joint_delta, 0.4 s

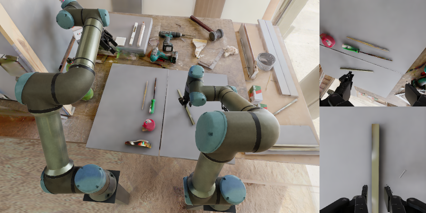R joints 94 -75 114 -129 -91 -17, 496 -139 142, -2 0 -100, -36 93 0, 30. L joints 94 -53 49 -71 -131 88, 690 309 382, -16 -66 -73, 95 10 -30, 88. Camera -127 18 1151, 51 1 -86, 7 -100 2

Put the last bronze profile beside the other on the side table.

R499514509476500499501 L500500500500500500499
